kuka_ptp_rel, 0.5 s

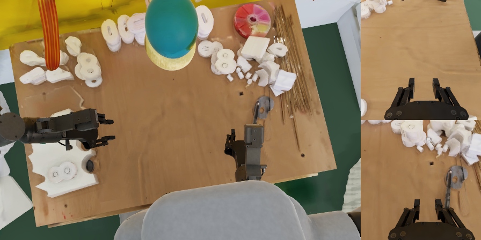R joints -46 4 -21 -105 6 7 -28, 232 -148 63, 74 -10 -67, -14 -99 0, 27. L joints -52 67 100 -90 -34 -16 -40, 285 180 133, -3 -74 -67, -100 4 0, 32. Camera 108 30 1248, 15 -2 -99, -16 -99 0

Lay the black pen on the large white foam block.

R: PTP_REL {A1 0.81, A2 3.18, A3 0.41, A4 1.53, A5 5.21, A6 -2.68, A7 -2.29}
R: GRIP(28.4)
L: GRIP(31.8)
